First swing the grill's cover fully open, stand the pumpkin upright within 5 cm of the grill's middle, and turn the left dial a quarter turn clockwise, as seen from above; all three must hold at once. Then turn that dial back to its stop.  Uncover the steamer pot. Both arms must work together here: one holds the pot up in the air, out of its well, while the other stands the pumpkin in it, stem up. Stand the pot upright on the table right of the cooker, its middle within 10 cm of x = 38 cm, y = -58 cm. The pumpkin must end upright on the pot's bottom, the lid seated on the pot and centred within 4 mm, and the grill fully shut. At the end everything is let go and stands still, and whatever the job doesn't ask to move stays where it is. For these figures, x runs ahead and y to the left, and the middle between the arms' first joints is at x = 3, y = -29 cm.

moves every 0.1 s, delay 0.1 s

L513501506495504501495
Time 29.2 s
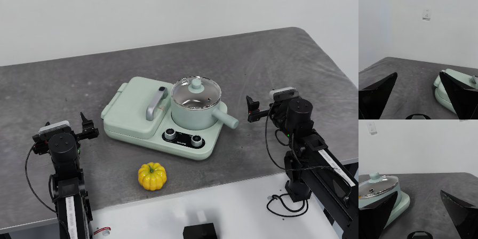C543 R559697494463506593593507537088 L419692462476499597596485524088

L526502511490508503495
L533502514487510504493
L533502515486510505495
L523502511490507504500
L523501510490507504494
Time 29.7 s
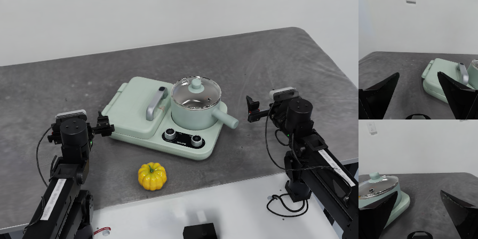C543 R559697494463506593593507537088 L434693468492517598599493509079

L528502513488508504494
L524501511491507503500
L524503510490507503495
L529503513488509503495
L525502511490508502500
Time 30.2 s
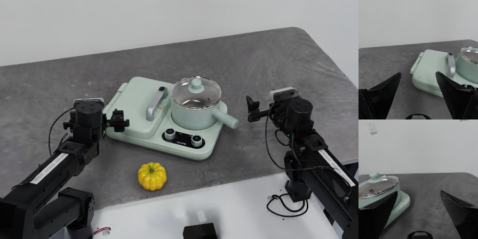C543 R559697494463506593593507537088 L445694473503532595600498498071

L526503510490508503494
L532503512488510503495
L526502510490508502500
L525503509490508502494
L525504509489508502494
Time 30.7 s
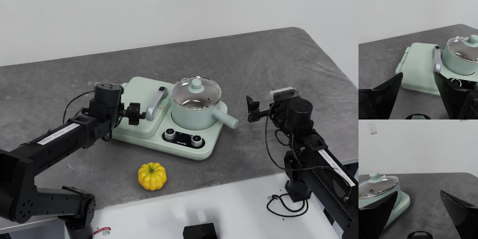C543 R559697494463506593593507537088 L458695478513548587599502484064

L526503509490508502500
L517503505493506501500
L514503504494505501495
L514502504495504501495
L514501504495504501500
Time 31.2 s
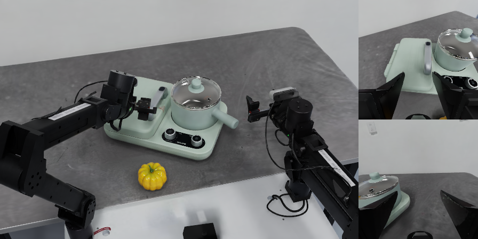C543 R559697494463506593593507537088 L466697482519559578597502475056

L511501503496504500500
L509502503496503500500
L509502503496503501500
L509501503497503501500
L510501503497503501500
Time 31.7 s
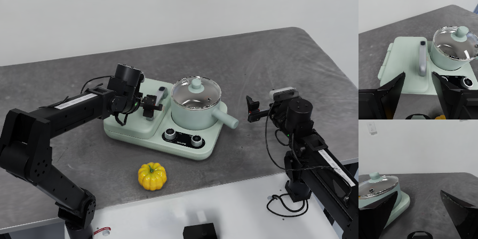C543 R559697494463506593593507537088 L470697483522564574596501471055

L508501502498503501500
L505501500
L502501500
L502501500
L502500500
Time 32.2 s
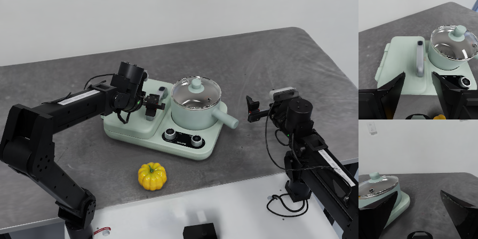C543 R559697494463506593593507537088 L472697484523566572595501468055

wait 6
L504510509502500499500
L508518518504500498500
L510524525506500497494
L510522528508500496494
L507512520507500497500
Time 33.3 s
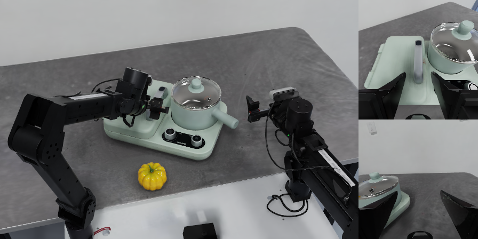C543 R559697494463506593593507537088 L476707491525562574595501467050

L507510518507501497500
L507513521507500497500
L505514516505500499500
L503508510503500499500
L501501506502500499460
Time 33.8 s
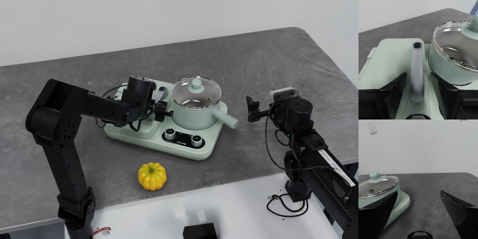C543 R559697494463506593593507537088 L479712498527556578594501466049

L499501503501500500460
L499500501501499500465
L501500500501500499477
L501500500501500499477
L501499500500500499477
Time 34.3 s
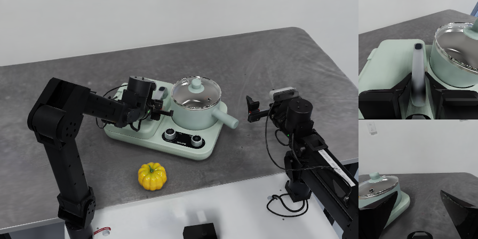C543 R559697494463506593593507537088 L478713499527556579594501467023

L497488502498500493490
L493477503495500486490
L488467505493501480490
L484464506493500479490
L480465508494499479490
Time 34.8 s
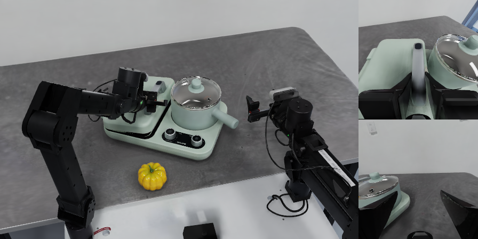C543 R559697494463506593593507537088 L476706500537556574593482467023

L477465509494498479490
L472467511494498479490
L469469513495497480490
L465471514495497480490
L462474516495496481490
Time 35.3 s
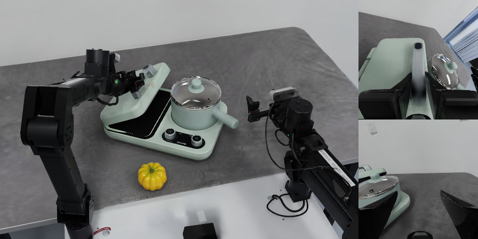C543 R559697494463506593593507537088 L467693503557549566579446471023

L459478517496496482490
L457482518496495483490
L454486520496494484490
L452490521496494485490
L450495522496493485490
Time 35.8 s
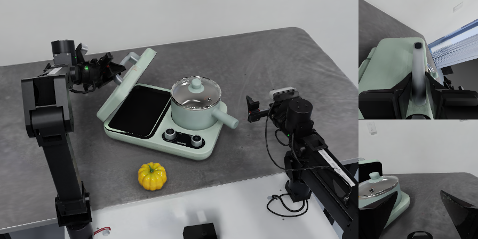C543 R559697494463506593593507537088 L452684508575531559550415482023

L449499523496492486490
L461502519499492494490
L465506518499491496490
L466509517497492495490
L465510518497492494490
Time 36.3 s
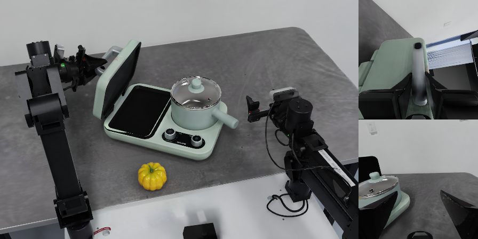C543 R559697494463506593593507537088 L441683512580518557530405488023

L472510515498491499490
L476511514498491500490
L478512514497492499490
L478512514497492498490
L480512513497492499490
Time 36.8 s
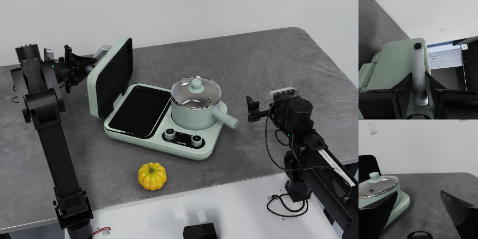C543 R559697494463506593593507537088 L433684514581511557519402492023

L481512512498492500490
L482512511498492500490
L483512511497493499490
L484512511497493499490
L487510510498493501532
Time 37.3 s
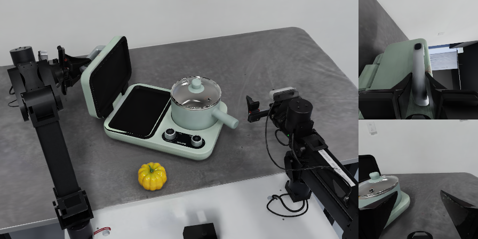C543 R559697494463506593593507537088 L429685516581508558514401494023

L490509508498493502532
L494508506499495501526
L497504501499499500507
L497503501
L498503501
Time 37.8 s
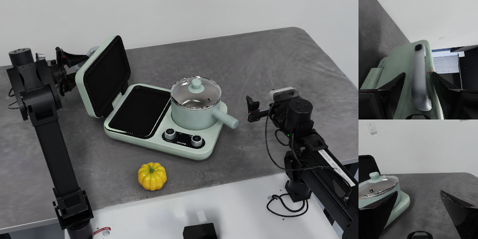C543 R559697494463506593593507537088 L426688518578509562515401496054

L498502501
hold
hold
hold
hold
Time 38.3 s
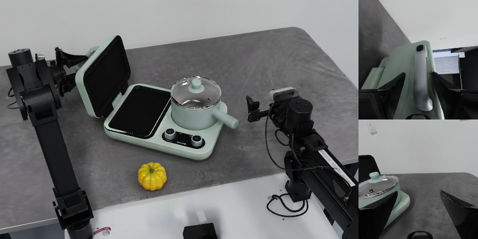C543 R559697494463506593593507537088 L426688518578510562515401497054

L487498492
L474497485
L480497487
L485490484501500499500
L486482479502501499500
L482479476503500499500
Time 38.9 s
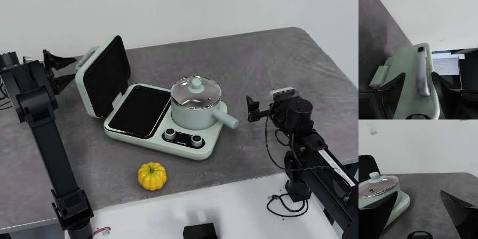C543 R559697494463506593593507537088 L417687514576510564515401498054

L486471468503499498500
L493461461504498497500
L504457454505499497495
L512461452505499498495
L523476459503500499495
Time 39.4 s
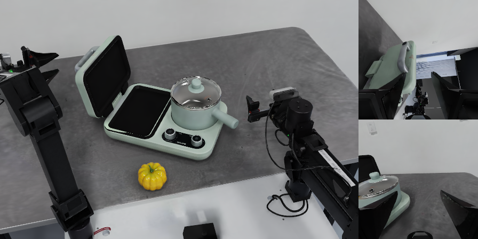C543 R559697494463506593593507537088 L411671497572505569514401492051

L528489467502501501500
L530496471502501501500
L521497481
L522501485502501504500
L528507484501501506500
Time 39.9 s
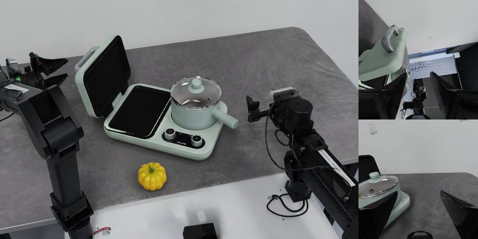C543 R559697494463506593593507537088 L422666483572504569517402488048

L534509481501501508500
L524507486501501506500
L522510488501501508500
L526515486501502510500
L532517483500502512500
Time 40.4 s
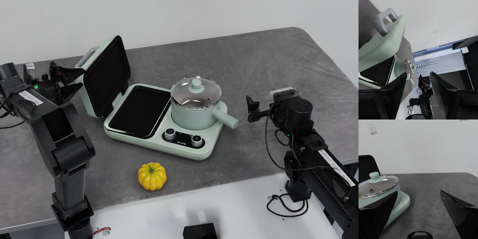C543 R559697494463506593593507537088 L434670477572512568528405487048

L522512488500501509500
L520513488501502511494
L524517485500503514494
L524517485500503513500
L522518484500503515500
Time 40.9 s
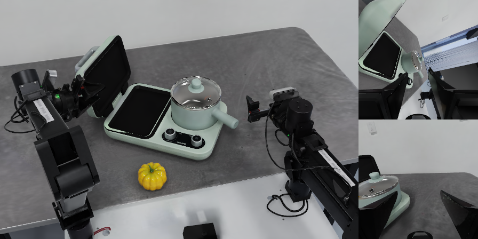C543 R559697494463506593593507537088 L446677470572526565545412485043

L523521482499504518500
L515515486499502513500
L513515486499503514500
L516518483498505517500
L518521478497507520500
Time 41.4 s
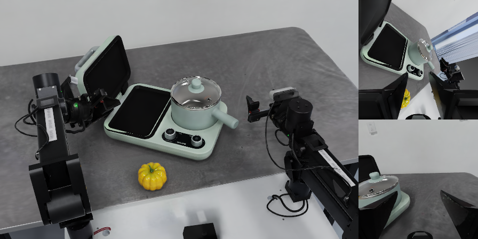C543 R559697494463506593593507537088 L455684463567543560564425482043

L515521477497506520500
L513521477497507520494
L512521477497508520494
L510521476496508520500
L509520476497508519500
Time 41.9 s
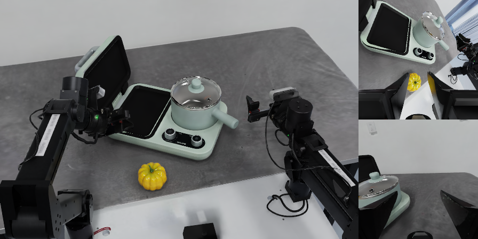C543 R559697494463506593593507537088 L463694452557567548582448474037

L508520476497509519500
L507520477497509518500
L506521477498509518500
L505520478499509517500
L501513486500504511500
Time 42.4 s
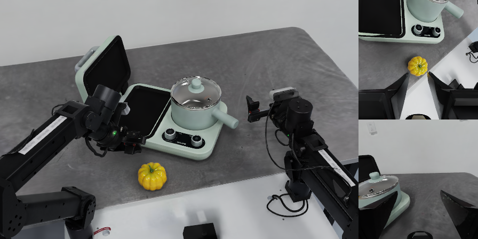C543 R559697494463506593593507537088 L468704441542584535587474459037

L500511488501503509495
L501511488501505509495
L501511487501505509500
L500507492501503506500
L500505494502502505500
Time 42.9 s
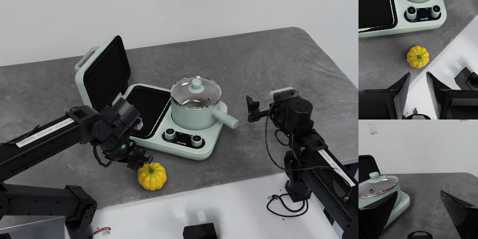C543 R559697494463506593593507537088 L469709435532589532585489448033

L500505494502502505500
L499506493502502505500
L499505494502501505500
L499505494502501504500
L499505495502502504500
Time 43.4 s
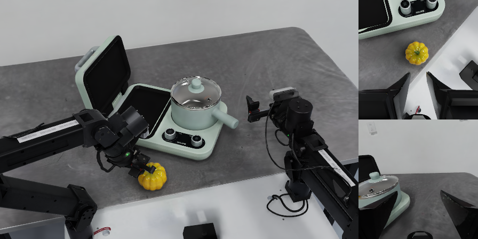C543 R559697494463506593593507537088 L470711432526591533582498442033

L498503496501501503500
L498501499
hold
hold
hold
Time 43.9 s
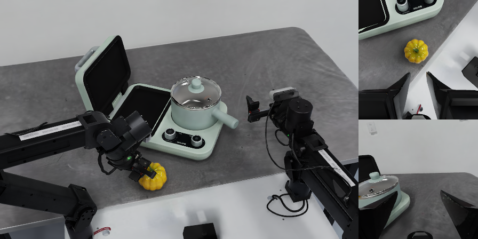C543 R559697494463506593593507537088 L470712430524591533580501440033

L505504512
L511509523
L518513530500499498500
L520514530
L516510522
L512513514501502498491
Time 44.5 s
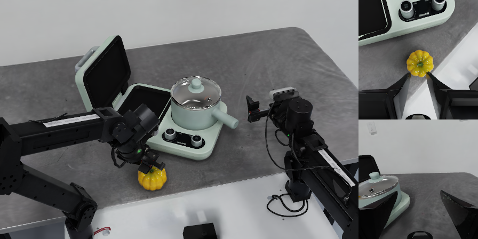C543 R559697494463506593593507537088 L475718441521592533583501444033

L509519509501501498491
L506517506501501499495
L505510503
L504503502500501498475
L502501501500501499476
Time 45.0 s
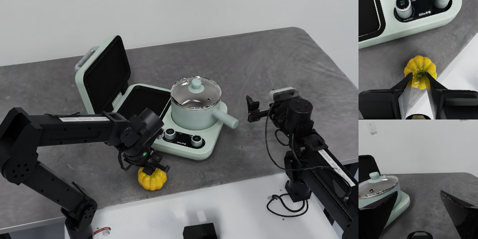C543 R559697494463506593593507537088 L478724445523591534582501443018

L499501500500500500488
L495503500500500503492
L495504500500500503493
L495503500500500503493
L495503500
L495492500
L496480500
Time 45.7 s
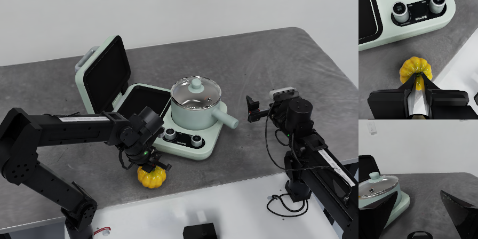C543 R559697494463506593593507537088 L479724445525591534581499442007

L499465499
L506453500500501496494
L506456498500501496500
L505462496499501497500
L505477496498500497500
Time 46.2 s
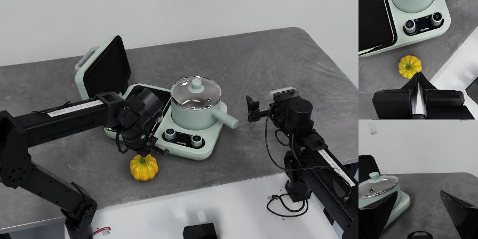C543 R559697494463506593593507537088 L476707446521591535582503442000

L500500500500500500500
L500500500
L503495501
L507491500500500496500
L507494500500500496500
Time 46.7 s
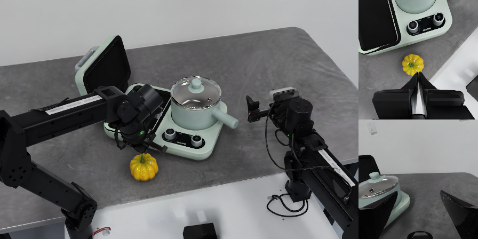C543 R559697494463506593593507537088 L475706446517592535582506443000

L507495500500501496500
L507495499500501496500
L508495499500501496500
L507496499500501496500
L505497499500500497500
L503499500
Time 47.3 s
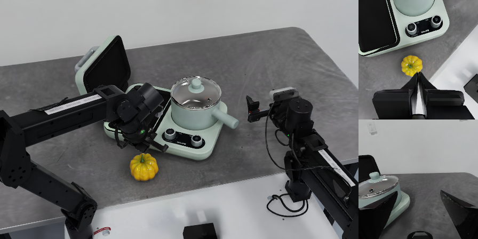C543 R559697494463506593593507537088 L476705446520592535582504442000

hold
hold
hold
hold
L494506500499495499516
L489511501499491499516
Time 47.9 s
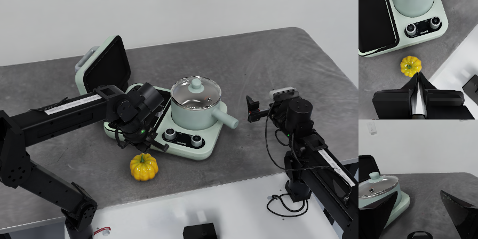C543 R559697494463506593593507537088 L476705446521591535583503444004

L487513501499490499511
L489511502500491500517
L490509502500492500517
L491507502500493500509
L492506502500494500500
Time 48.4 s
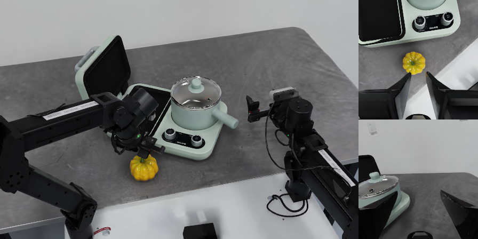C543 R559697494463506593593507537088 L472710446518592536589501455031

L492507502501494500500
L492507502501494501500
L493506502500495501500
L495503502500496501500
L496502501
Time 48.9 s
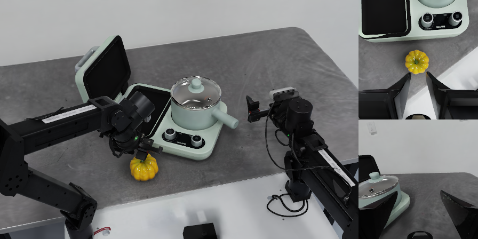C543 R559697494463506593593507537088 L470712446516591537592500461031

L497501501
L497501501
L497501501
L497501501
L497501501
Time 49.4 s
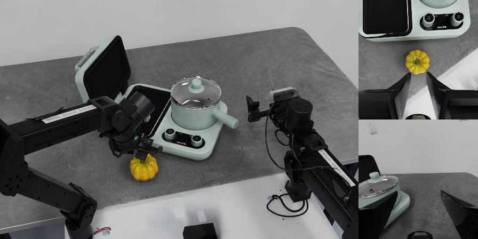C543 R559697494463506593593507537088 L469712446515591538593500462031

L498501500
hold
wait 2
L503508507
L505514514
L505510512
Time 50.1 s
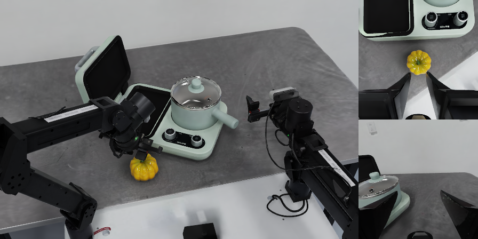C543 R559697494463506593593507537088 L469714448513592537593501463031

L506509510
L506511510
L506513510
L506509507
L505507505501502498492
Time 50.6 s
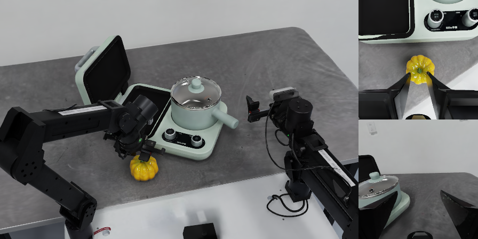C543 R559697494463506593593507537088 L470720452513592537593502464031

L504507503501502498492
L503507503
L504506503
L503504502
L503504501
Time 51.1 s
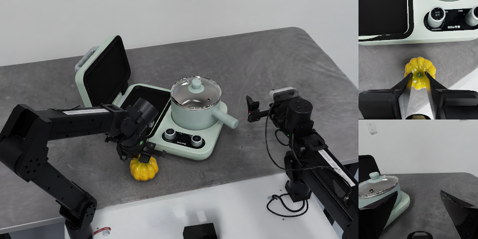C543 R559697494463506593593507537088 L471724453514592538593501463024

L503505501
L503504501500501499476
L502502501500501500476
L499502500500500501489
L499502499
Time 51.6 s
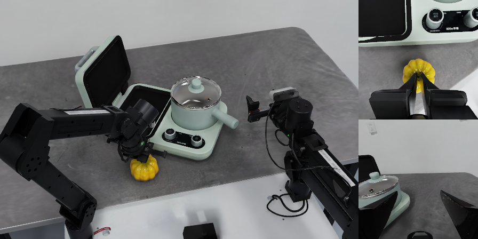C543 R559697494463506593593507537088 L472725454516591538593500463004

L499502499
L498502499
L498502499
L499502499
L499501500
L499501500
hold
L499494500
L499487500
L499479500
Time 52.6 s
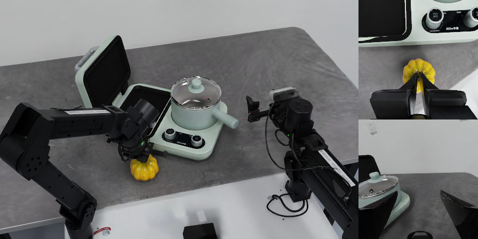C543 R559697494463506593593507537088 L471724454514592538593501463003

L503470502
L504465502
L503463500
L503463500
L503465500
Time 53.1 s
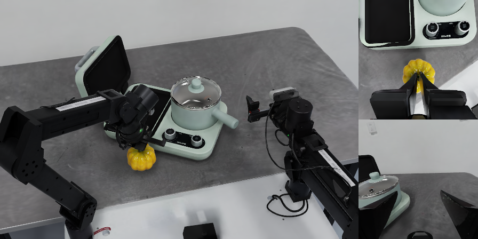C543 R559697494463506593593507537088 L471711454513592538593502463003

L503478499
L503490499
L503496500
L504495501
L504494501
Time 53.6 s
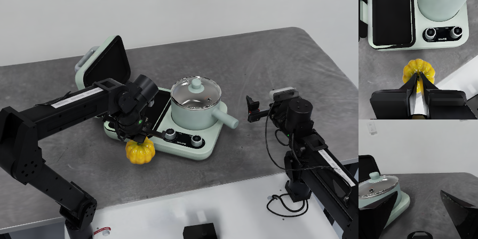C543 R559697494463506593593507537088 L471705454512592537593503463003

L504494502
L504496501
L503498500
L503498500
L502499501
hold
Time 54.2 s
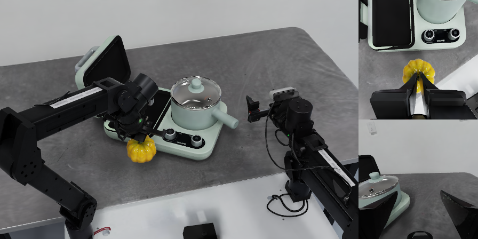C543 R559697494463506593593507537088 L472704454514591538593501462003

hold
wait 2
L499499515499501500497
L499499530499502501497
L499499523
L500499523501504500497
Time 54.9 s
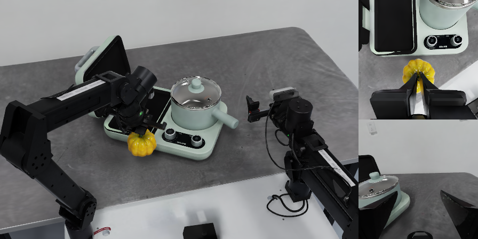C543 R559697494463506593593507537088 L471704461514592537593501463003

L499499530500504500497
L499499538500504500497
L500499525500504500497
L500499524500504500497
L500500530500504501497
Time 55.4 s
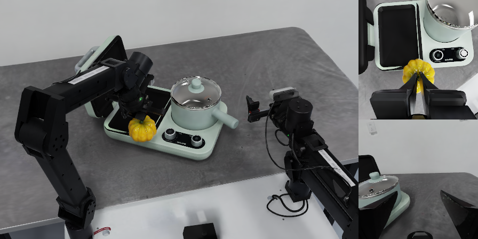C543 R559697494463506593593507537088 L471703474516592537592500460003

L499500537500504501497
L500500524500504500497
L500500524500504500497
L500500529499504500497
L499501536499504500497
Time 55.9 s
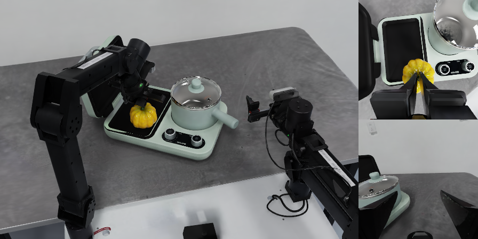C543 R559697494463506593593507537088 L471703489517592536590500456003

L499502522499503500497
L499506520499503501497
L500509522499503501497
L499511524499503500497
L500508516499503500497
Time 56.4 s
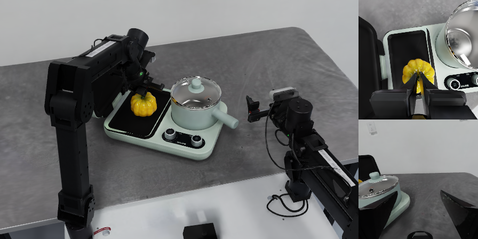C543 R559697494463506593593507537088 L470704502518592536589501454003

L501510508
L501513502
L501515500
L501514500
L501512500
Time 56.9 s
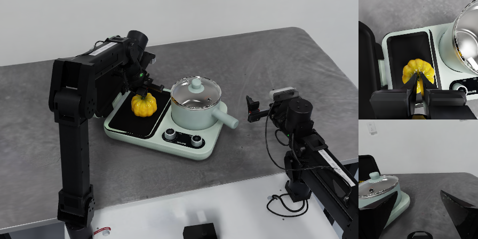C543 R559697494463506593593507537088 L470709505518592535588501453003

L500512500
L500512500
L500512500
L501509500
L501506500499501500527
